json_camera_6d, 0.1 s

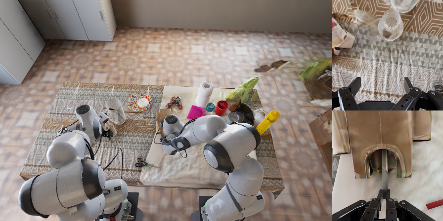R 24 234 1279, -1 53 84, 100 -3 3, 11. L -405 185 1166, -1 55 84, 100 -6 5, 88. Camera 1229, 1 -54 -84
{"right": {"position": [0.024, 0.234, 1.279], "rotation": [-0.038, -0.844, 0.534, 0.999, -0.027, 0.029], "gripper": 0.011}, "left": {"position": [-0.405, 0.185, 1.166], "rotation": [-0.077, -0.835, 0.545, 0.997, -0.061, 0.048], "gripper": 0.088}}

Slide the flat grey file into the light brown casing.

{"right": {"position": [0.020, 0.214, 1.299], "rotation": [-0.064, -0.839, 0.541, 0.998, -0.049, 0.043], "gripper": 0.000}, "left": {"position": [-0.405, 0.185, 1.166], "rotation": [-0.077, -0.834, 0.546, 0.997, -0.061, 0.048], "gripper": 0.088}}
